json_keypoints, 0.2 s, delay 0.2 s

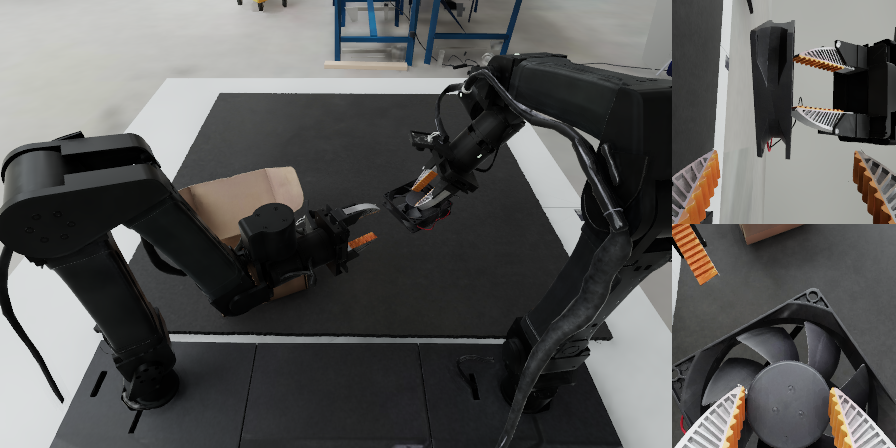R 283 -147 202, 0 55 -83, 100 2 1, 42. L 219 -54 188, 54 -84 -3, 2 -2 100, 61. Camera -214 -10 626, 70 2 -71, 2 -100 -1
{"right": {"points": [282.9, -213.6, 302.0, 252.2, -148.0, 201.5, 313.7, -146.7, 202.4]}, "left": {"points": [154.2, 47.1, 191.5, 219.9, -54.6, 228.7, 218.2, -53.0, 147.6]}}

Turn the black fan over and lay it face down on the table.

{"right": {"points": [279.1, -212.6, 307.9, 267.3, -144.8, 209.1, 287.3, -144.4, 209.0]}, "left": {"points": [154.2, 47.1, 191.6, 219.9, -54.6, 228.4, 218.2, -53.0, 148.0]}}
